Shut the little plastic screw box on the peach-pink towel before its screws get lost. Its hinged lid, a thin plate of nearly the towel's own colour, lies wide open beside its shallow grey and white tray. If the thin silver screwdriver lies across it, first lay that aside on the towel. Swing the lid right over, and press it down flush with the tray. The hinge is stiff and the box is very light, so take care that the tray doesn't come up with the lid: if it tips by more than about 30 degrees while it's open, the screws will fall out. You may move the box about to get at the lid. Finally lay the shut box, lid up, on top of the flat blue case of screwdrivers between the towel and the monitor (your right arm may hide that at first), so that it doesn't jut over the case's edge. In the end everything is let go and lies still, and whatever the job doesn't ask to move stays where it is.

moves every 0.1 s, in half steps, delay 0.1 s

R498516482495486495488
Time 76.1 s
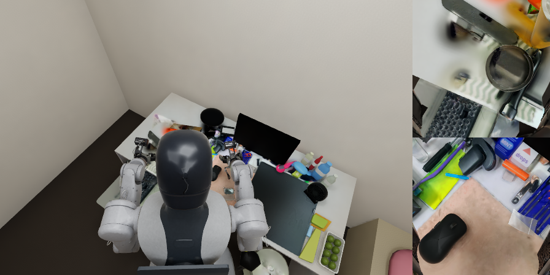C556 R539792417488561578599499516121e557780295 L420781418510558581599502486121e412777293

R497532464489472489488
R504542455486468486480
R506540455486468486487
R504544455484468486481
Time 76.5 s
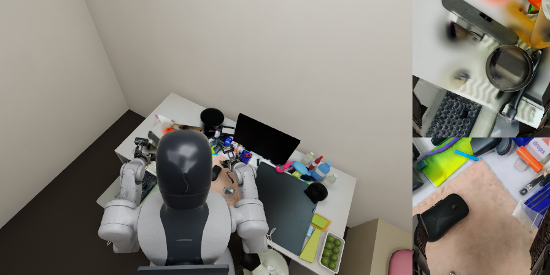C556 R538797410477567570593495535102e562779293 L420781418510558581599502486121e412777293

R504544455486468486487
R504544455486466486481
R506544455486466486487
R506542457486468486481
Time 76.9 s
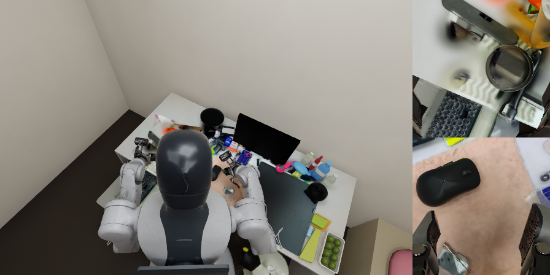C556 R537806401468576557581492557080e571776291 L420781418510558581599502486121e412777293

R504542455486468486488e557472507
R500544454484466486483e560470510
R504544453486466484489
R502542455486466486485
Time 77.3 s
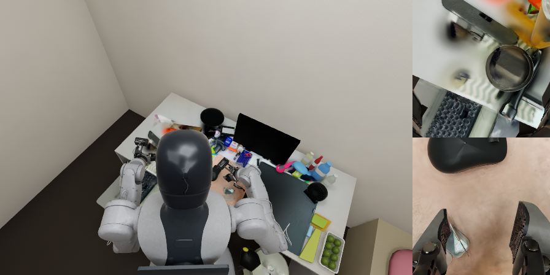C556 R538815391464585539562491578057e582770293 L420781418510558581599502486121e412777293

R500542454486466486491
R503526473491480491494e545470518
R501522478493482493495e547466522
R507524475492478489500
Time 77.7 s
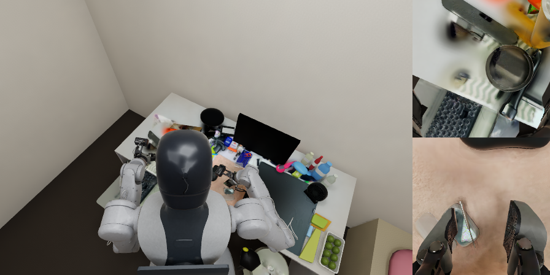C556 R537821384464589526547493588047e588766295 L420781418510558581599502486121e412777293

R502526471491478491500
R502514486495488495500e527476519
R502512488496490497500e529474520
R506512485495488495500
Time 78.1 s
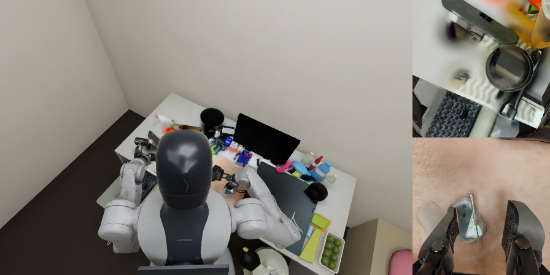C556 R537824380465592519538496592045e593763298 L420781418510558581599502486121e412777293

R502514488495490495500
R501512490496492497500
R501510490497492496500e520480518
R501510490497492496500e525474521
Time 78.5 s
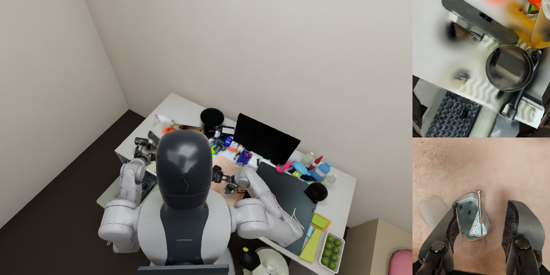C556 R537826378466593514532497595045e595761301 L420781418510558581599502486121e412777293

R505510489497492494500
R503508494497494496500
R503504496
Re507492507
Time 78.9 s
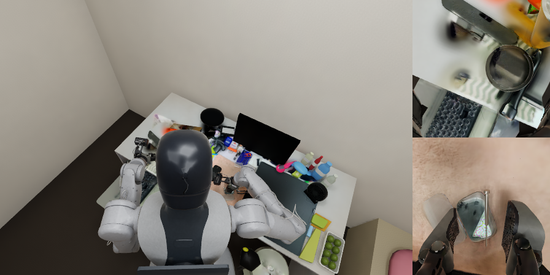C556 R537828376467594511527498596045e598758303 L420781418510558581599502486121e412777293

hold
hold
hold
hold
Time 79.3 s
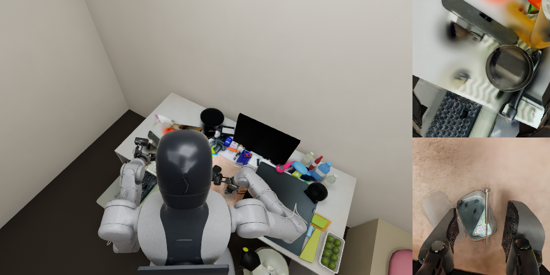C556 R538828376468594511527498596045e598757304 L420781418510558581599502486121e412777293

R501510506500500500476
R501520510500502500476
R499526506498502500477
R496526503498502500489
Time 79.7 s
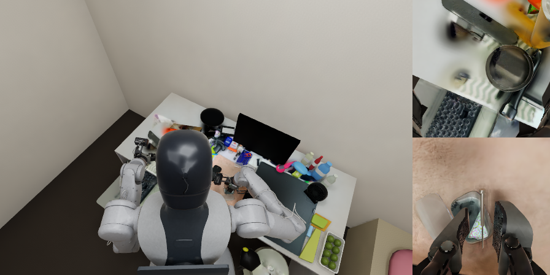C556 R538831377468594511528499596019e598758304 L420781418510558581599502486121e412777293

R496522501500500500494e505494509
R498516498e509490509
R506512499
R504508499
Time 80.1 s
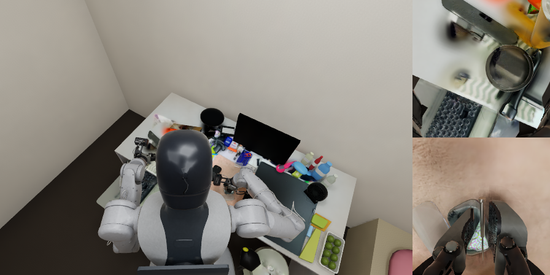C556 R538834377468594511528499596014e597758305 L420781418510558581599502486121e412777293

R502506500500500500486
R502506498500500500486
R502506498500500500494e507490507
R501504496498500498495e507490507
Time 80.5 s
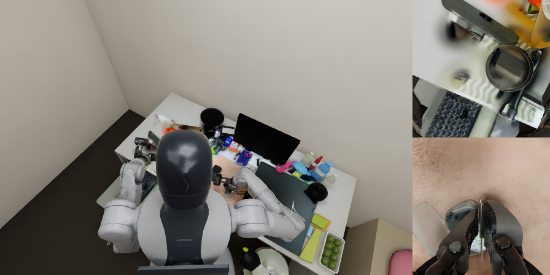C556 R537834378467594512528498596005e598758306 L420781418510558581599502486121e412777293

R503504496498500498495
R504504497500500498495
R504496497
R502488498
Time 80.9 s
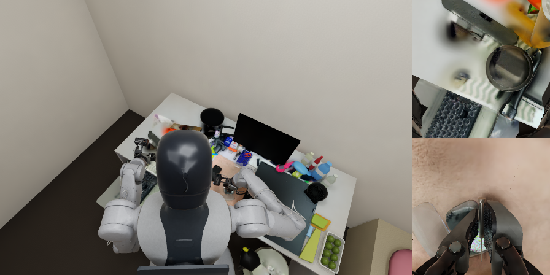C556 R538834377468594511528498596005e598757306 L420781418510558581599502486121e412777293

R502472500
R499458504e519474510
R499468506e515478510
R501486504
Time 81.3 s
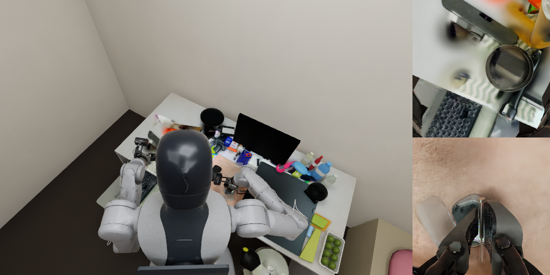C556 R538829377468594511528498596005e600755307 L420781418510558581599502486121e412777293

R498496502
R496496503
R496496503
R496496503
R496496503
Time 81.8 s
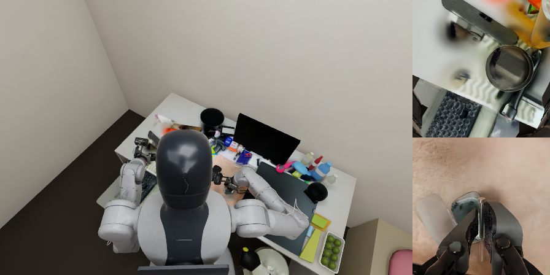C556 R538829377468594511528498596005e601754307 L420781418510558581599502486121e412777293

R498496500
hold
hold
hold
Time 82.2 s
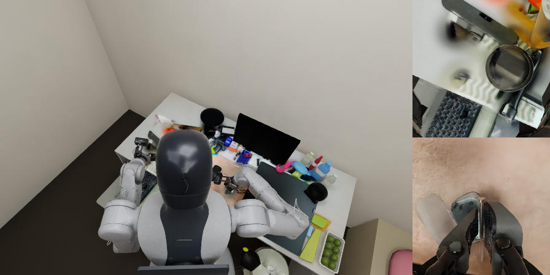C556 R538829377468594511528498596005e601754308 L420781418510558581599502486121e412777293

hold
R469498496500494502495
R440494492500490500495
R432492491500488502495
R431496493500488502495
R434502492500488500495
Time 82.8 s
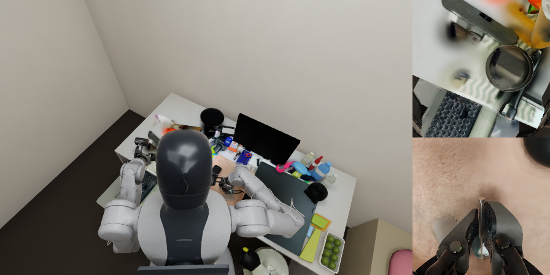C556 R527828375468594508521499598005e596759310 L420781418510558581599502486121e412777293

R432502491500488502495
R447508495500492502495
R461516497500494500495e484510520
R471518496500494500495e490504519
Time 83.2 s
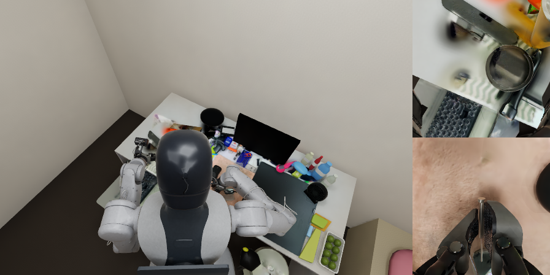C556 R517830374466594506515499599005e591763313 L420781418510558581599502486121e412777293

R478514499
R484512498
R484510498500498500495
R488508500
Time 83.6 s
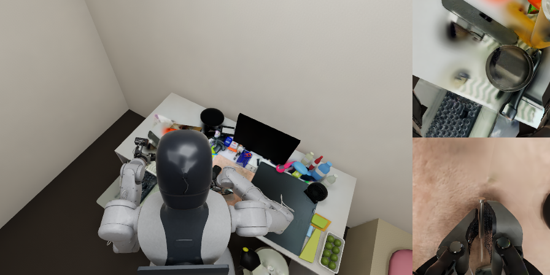C556 R513832373466594506513499599005e589764315 L420781418510558581599502486121e412777293

R494510501
R500512500e503496508
R500510500e505494509
R504510501
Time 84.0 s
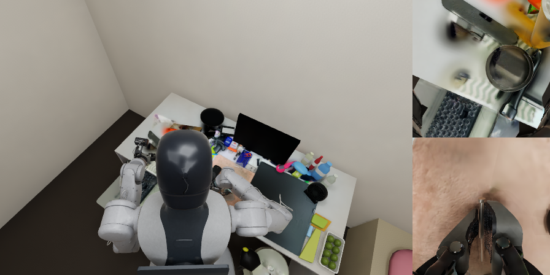C556 R512834373466594505513499599005e588765316 L420781418510558581599502486121e412777293

R503510504
R502506502
hold
hold
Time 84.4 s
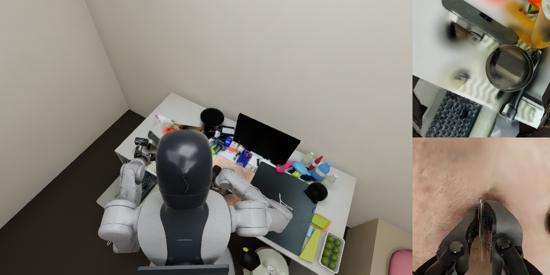C556 R512835373466594506513499599005e589765316 L420781418510558581599502486121e412777293

hold
R502502500500498500514
R502500500500498500508
R502498500500500500512
R502496500500500498506
R502482500500500498508
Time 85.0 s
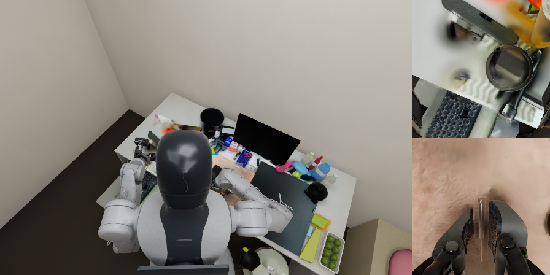C556 R512835373467594505512499599017e589764317 L420781418510558581599502486121e412777293

R500468500500500500505
R526462497502494502530
R556464495502486502528
R561476492502488498518
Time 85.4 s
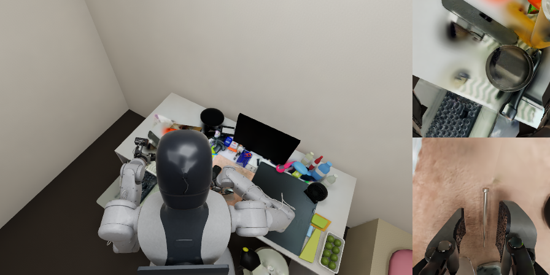C556 R516829372465594503507499600046e593760316 L420781418510558581599502486121e412777293

R563490492502488498519
R563498488500486500517e547444492
R567502491500488498511e546442494
R548502496500492498500
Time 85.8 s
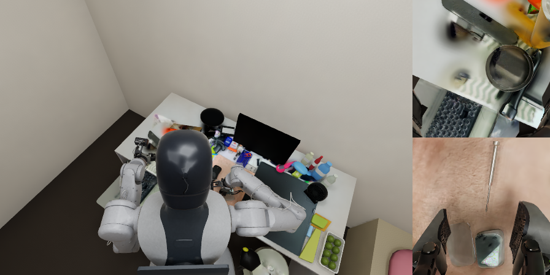C556 R526828370465594501500499600063e600753314 L420781418510558581599502486121e412777293

R536502495500494498515
R531502494500492500515
R533502494500494500510
R530502496500496500500e519466504
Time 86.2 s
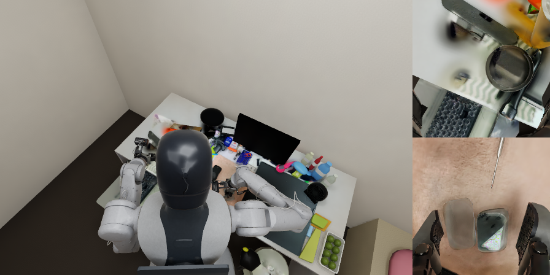C556 R533828369465594499494499600078e604747314 L420781418510558581599502486121e412777293

R524502497500496498500e517468508
R522500499
R516498500502496500500
R514500498
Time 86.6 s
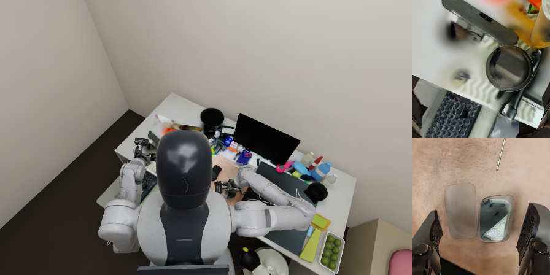C556 R538828369466594499491498600078e607742314 L420781418510558581599502486121e412777293

R516500496500496500500
R514500496
R510498499e507482507
R504498499e505486507
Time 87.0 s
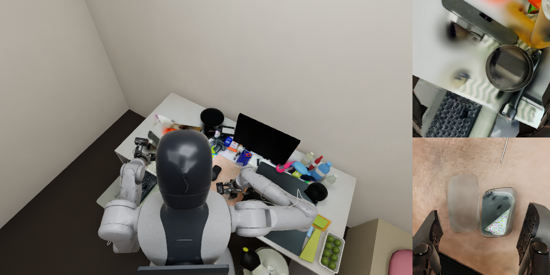C556 R540829368466594498490498599078e608741313 L420781418510558581599502486121e412777293

R502498502
hold
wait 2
R500512500
R500524502500498500500
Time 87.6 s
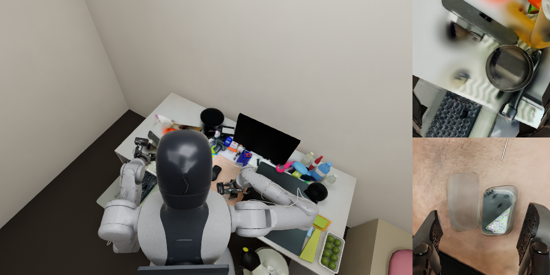C556 R540829368466594499490498599078e608740314 L420781418510558581599502486121e412777293

R498530498
R496526497
R497520496
R497516496e500494512
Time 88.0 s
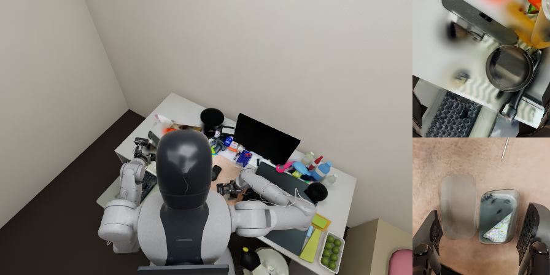C556 R540834368466594498489498599078e607742315 L420781418510558581599502486121e412777293

R497514496e502492514
R504508501
R504508503
R506506501500500498491
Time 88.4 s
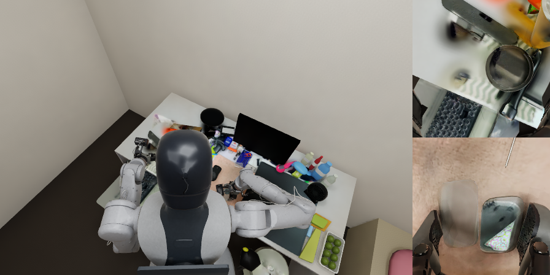C556 R539836368465594498489498599079e607741316 L420781418510558581599502486121e412777293

R506504501500500498491
R506504499500500498490
R506504499e503492506
R506504499e503492506
